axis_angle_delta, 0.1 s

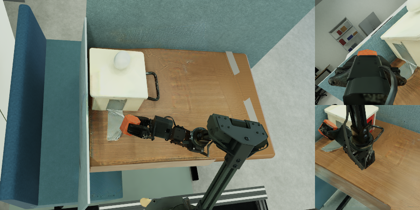R 255 112 108, 27 96 3, 74 -19 -65, 39. Camera -6 251 788, 41 -27 -87, -10 -96 25

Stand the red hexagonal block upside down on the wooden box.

position: 0.6 0.3 2.3; rotation: 0.42 0.73 -0.54 22.1; gripper: 0.0
